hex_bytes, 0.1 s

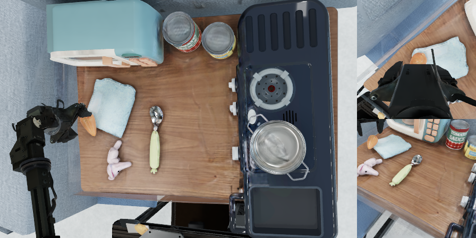R -409 683 -21, -1 100 1, 62 0 79, 49. Camera 750, -26 97 -1, 97 26 0

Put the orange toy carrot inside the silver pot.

7F67FC8268027FA8050B6
